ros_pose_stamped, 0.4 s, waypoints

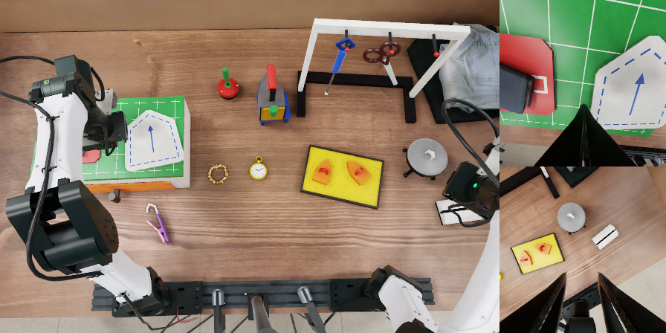R 191 -374 240, 28 -19 -94, -55 -84 1, 42. L 345 342 138, 5 0 -100, 16 -99 1, 0. Camera 25 35 903, 32 0 -95, -2 -100 0
right_pose: {position: {x: 0.1909, y: -0.3743, z: 0.2399}, orientation: {x: 0.944, y: -0.282, z: 0.163, w: 0.052}}
right_gripper: {position: 0.0421}
left_pose: {position: {x: 0.3447, y: 0.3416, z: 0.1384}, orientation: {x: 0.997, y: 0.079, z: 0.023, w: 0.001}}
left_gripper: {position: 0.0000}

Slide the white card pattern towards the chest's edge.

right_pose: {position: {x: 0.1909, y: -0.3740, z: 0.2400}, orientation: {x: 0.944, y: -0.282, z: 0.163, w: 0.052}}
right_gripper: {position: 0.0422}
left_pose: {position: {x: 0.3370, y: 0.3409, z: 0.1319}, orientation: {x: 0.997, y: 0.077, z: 0.012, w: 0.000}}
